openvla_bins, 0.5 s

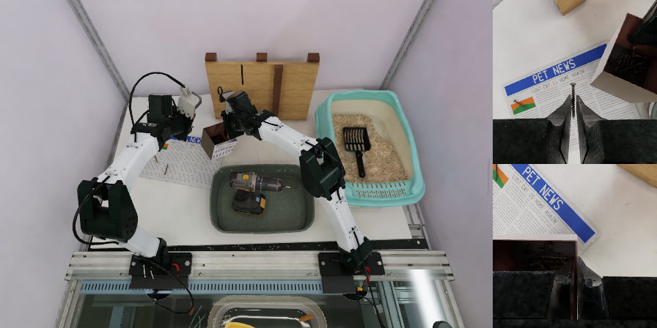R -76 -120 1039, -54 -11 84, 81 -35 47, 3. L -200 -124 966, 34 -29 89, 84 53 -15, 5. Camera 949, -3 -51 -86

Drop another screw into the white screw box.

128 128 128 128 128 128 0 174 127 130 142 153 184 0
